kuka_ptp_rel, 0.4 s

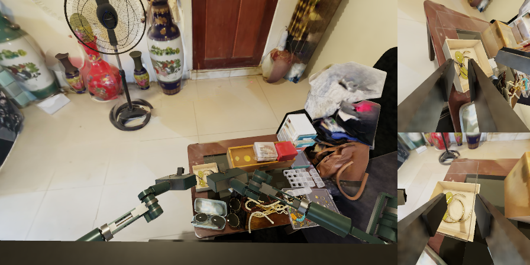R joints -70 74 28 -82 -5 39 55, 513 -71 98, 64 36 -68, 36 -92 -15, 38. L joints -82 -91 140 -84 18 32 -56, 490 45 93, 55 -50 -67, -19 -85 49, 17. Torso joints 16. Base. Camera 108 0 914, 62 1 -79, 1 -100 0

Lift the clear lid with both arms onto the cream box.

R: PTP_REL {A1 -0.83, A2 -0.49, A3 -0.04, A4 -1.31, A5 -0.78, A6 0.55, A7 0.42}
R: GRIP(37.0)
L: PTP_REL {A1 1.06, A2 -0.20, A3 -0.04, A4 -0.58, A5 0.93, A6 0.05, A7 -0.02}
L: GRIP(15.8)
